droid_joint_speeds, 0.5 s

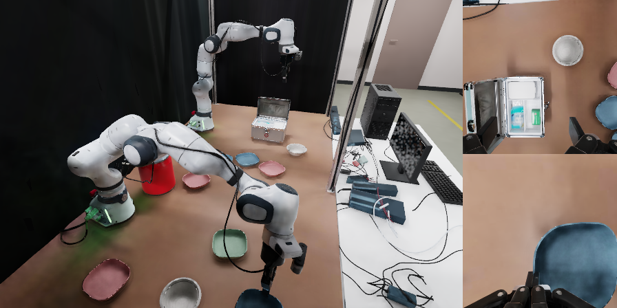R joints -6 54 -5 -66 -20 119 7, 750 -721 94, -3 -37 -93, -9 -93 37, 2. L joints 2 8 -11 -83 4 96 -6, 620 462 466, 8 3 -100, -4 -100 -3, 87. Camera 782 -1179 875, -27 82 -51, 95 31 0

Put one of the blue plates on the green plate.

[0.21, -0.57, 0.01, -0.97, -0.16, 0.37, 0.16, 1.00, 0.00, 0.00, 0.00, 0.00, 0.00, 0.00, 0.00, 0.01]
